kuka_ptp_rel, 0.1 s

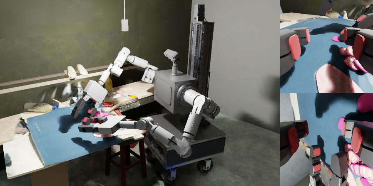R joints 24 83 142 72 94 -31 -45, 785 -94 71, 62 31 -73, -65 -32 -69, 106. L joints -125 -71 145 -103 -27 30 -16, 755 -5 67, 60 -77 -23, -79 -61 0, 106. Torso joints 44. Base. Camera 1000 1547 855, -36 -87 -34, -92 38 0

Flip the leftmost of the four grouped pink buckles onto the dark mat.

R: PTP_REL {A1 -0.48, A2 -0.33, A3 0.65, A4 -0.21, A5 0.14, A6 -0.05, A7 -1.49}
